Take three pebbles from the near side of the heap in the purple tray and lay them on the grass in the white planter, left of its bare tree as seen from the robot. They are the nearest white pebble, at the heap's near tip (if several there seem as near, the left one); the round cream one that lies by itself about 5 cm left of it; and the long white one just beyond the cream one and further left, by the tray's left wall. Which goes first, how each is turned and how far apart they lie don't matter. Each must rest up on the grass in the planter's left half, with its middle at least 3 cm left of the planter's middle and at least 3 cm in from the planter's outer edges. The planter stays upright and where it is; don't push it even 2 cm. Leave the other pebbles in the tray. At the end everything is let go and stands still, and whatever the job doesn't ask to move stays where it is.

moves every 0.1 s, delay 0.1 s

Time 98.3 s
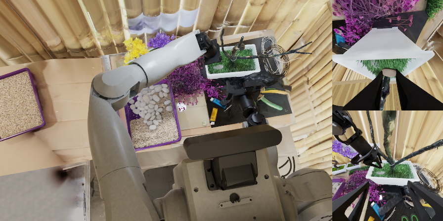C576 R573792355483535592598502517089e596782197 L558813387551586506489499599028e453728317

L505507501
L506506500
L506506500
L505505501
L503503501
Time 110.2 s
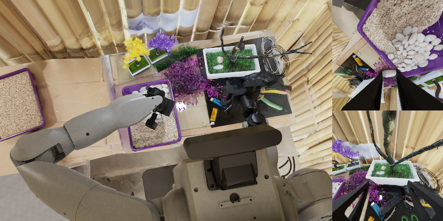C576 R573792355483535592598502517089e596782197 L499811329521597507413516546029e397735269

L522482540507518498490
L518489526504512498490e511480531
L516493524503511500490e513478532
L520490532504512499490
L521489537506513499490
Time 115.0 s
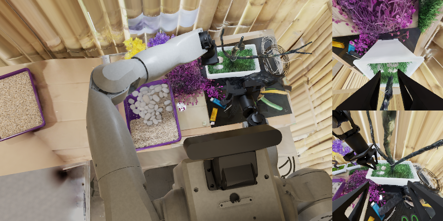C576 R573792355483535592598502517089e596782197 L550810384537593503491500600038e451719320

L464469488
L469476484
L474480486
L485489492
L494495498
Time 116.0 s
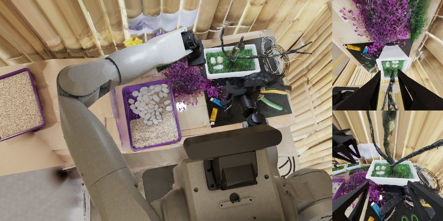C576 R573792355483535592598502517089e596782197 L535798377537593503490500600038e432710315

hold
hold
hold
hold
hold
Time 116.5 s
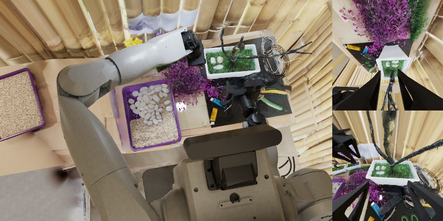C576 R573792355483535592598502517089e596782197 L535798377537593503490500600038e432710315

hold
hold
hold
hold
hold
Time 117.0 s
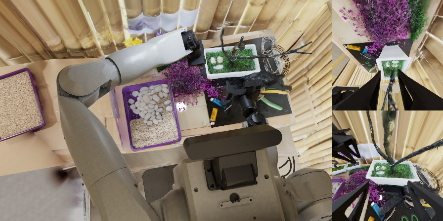C576 R573792355483535592598502517089e596782197 L535798377537593503490500600038e432710315

done
